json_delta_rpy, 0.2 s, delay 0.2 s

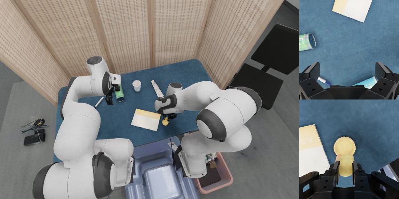R 250 -106 90, -21 12 -97, -53 -85 1, 19. L 331 246 314, 0 -1 -100, -100 1 0, 85. Camera -186 43 1126, 51 -3 -86, -9 -100 -2

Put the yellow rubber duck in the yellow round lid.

{"right": {"position": {"x": 1.0, "y": -0.6, "z": -12.5}, "grip": 0.00}}
